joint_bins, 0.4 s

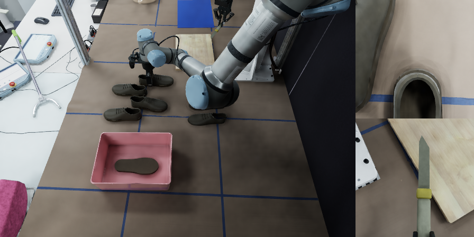R joints -1 -104 131 -60 82 27, 158 -269 102, 12 23 -97, 88 -47 0, 17. L joints -41 -136 -67 -106 -117 -62, 575 156 17, 0 0 -100, 4 -100 0, 87. Camera 382 1123 1031, 2 -57 -82, -100 -3 -1

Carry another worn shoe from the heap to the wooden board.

128 128 128 128 128 128 1 128 128 129 127 128 128 139
